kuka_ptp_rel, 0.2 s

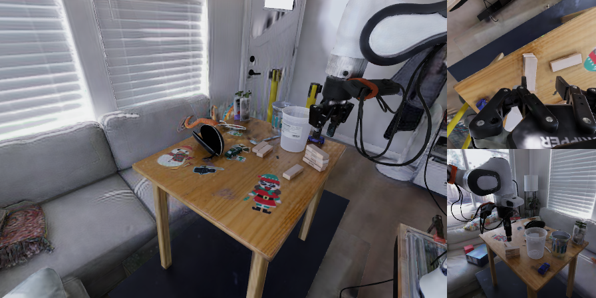R joints -12 -26 2 -137 1 113 23, 418 -65 121, 4 0 -100, 54 84 2, 52. Camera 336 588 404, 48 -72 -50, -82 -57 2

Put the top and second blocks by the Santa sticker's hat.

PTP_REL {A1 -0.17, A2 0.50, A3 0.06, A4 0.53, A5 -0.11, A6 -0.27, A7 0.58}
GRIP(52.2)
